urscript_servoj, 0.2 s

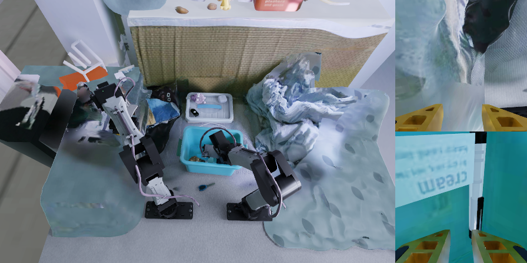R joints 30 84 33 -17 17 -56, 269 -70 24, 46 -6 -88, 88 -12 47, 17. L joints 33 98 100 -92 1 39, 254 332 219, 1 0 -100, -10 -100 0, 32. Camera -188 47 994, 51 1 -86, 2 -100 0
servoj([0.5249, 1.4624, 0.5754, -0.2918, 0.2986, -0.9710]) # right
rq_move(209) # right
servoj([0.5717, 1.7090, 1.7516, -1.6070, 0.0143, 0.6732]) # left
rq_move(168) # left

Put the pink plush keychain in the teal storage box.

servoj([0.5366, 1.3247, 0.6943, -0.5048, 0.3007, -0.9580]) # right
rq_move(211) # right
rq_move(166) # left
